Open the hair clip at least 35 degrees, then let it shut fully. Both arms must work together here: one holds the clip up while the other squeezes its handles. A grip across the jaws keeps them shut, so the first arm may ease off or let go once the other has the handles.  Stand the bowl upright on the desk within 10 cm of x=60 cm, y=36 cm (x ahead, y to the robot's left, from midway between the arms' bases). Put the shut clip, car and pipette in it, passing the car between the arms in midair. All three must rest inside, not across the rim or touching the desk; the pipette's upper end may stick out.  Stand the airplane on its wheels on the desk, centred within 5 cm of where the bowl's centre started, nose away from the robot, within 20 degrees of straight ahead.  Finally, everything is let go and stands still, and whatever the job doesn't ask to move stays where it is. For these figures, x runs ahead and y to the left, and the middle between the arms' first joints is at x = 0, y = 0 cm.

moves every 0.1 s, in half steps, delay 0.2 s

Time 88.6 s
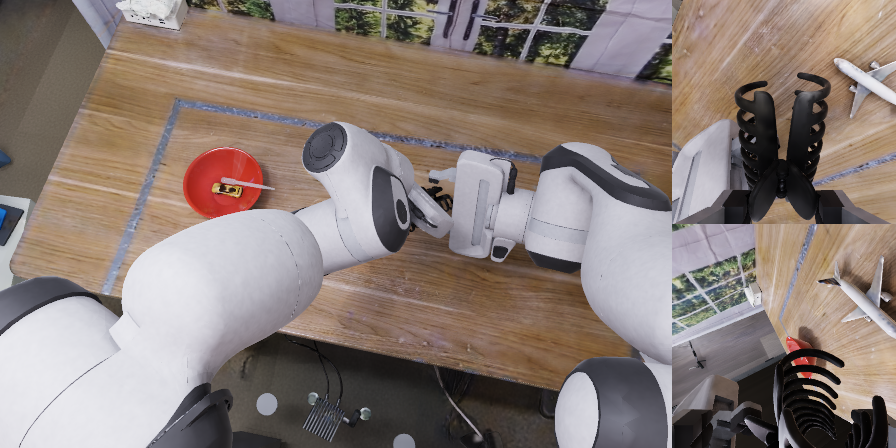C569 R539706343409525532508588453077e569604248 L535701342554583514444523580035e456597254

R531492492506496500500 L498492492
R542488485511492501500 L496494493
R551486483516484500500 L496496493
R555484482525478500500 L494498493
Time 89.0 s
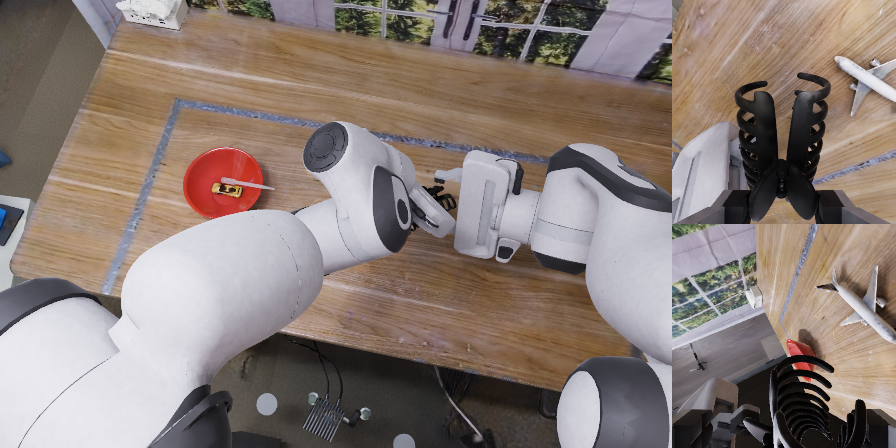C569 R541706343409525533507588453077e570604248 L536700341554583514444523580035e456597254

R545488490531470498500 L494502493
R532494498537464499500 L494502493
R519502508539460500500 L497502495
R510510516542458502500
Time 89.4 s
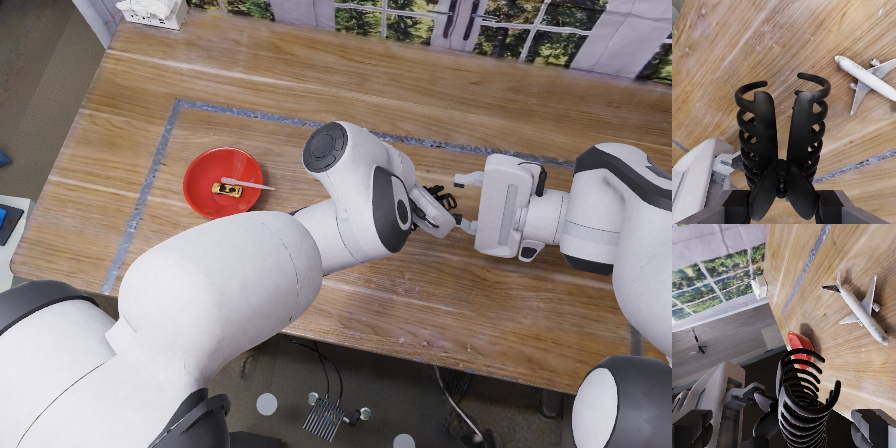C569 R549702340406523526512592462077e572604247 L536700341554583514444523580035e456597253

R507516521544456501500
R510520522544454501500
R512518522544454503500
R512516524544454503500
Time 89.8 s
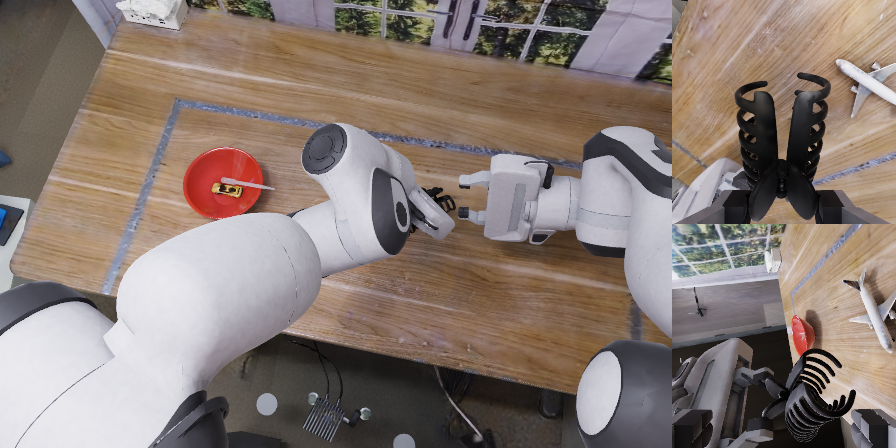C569 R550700341403521512519597482077e575608250 L535700340554583514444523579035e456597253

R514516523544454503500
R512516524544454503500
R512514524545454505500
R512514524545454505500
